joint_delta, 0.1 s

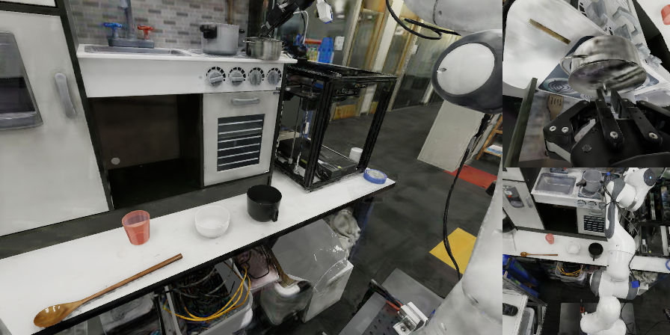R joints -9 16 -5 -60 31 110 -44, 740 -48 599, 62 33 -71, -47 88 0, 18. Camera 91 537 585, 66 -58 -48, -63 -77 8

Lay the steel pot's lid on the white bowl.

R497483507464504526493482
